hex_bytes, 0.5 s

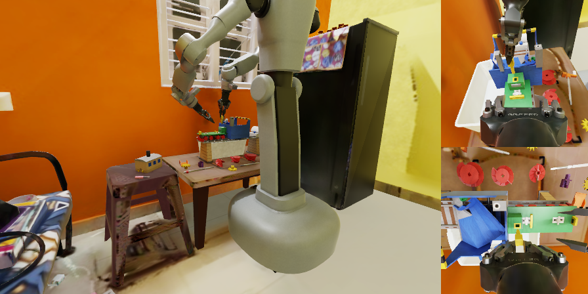R 10 145 1443, -16 96 22, -85 -2 -52, 16. L -60 169 1376, 59 64 49, 53 16 -84, 59. Camera 450, 0 25 97, 100 -1 0

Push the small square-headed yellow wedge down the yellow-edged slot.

827802881800801800FFF800800800800800800698
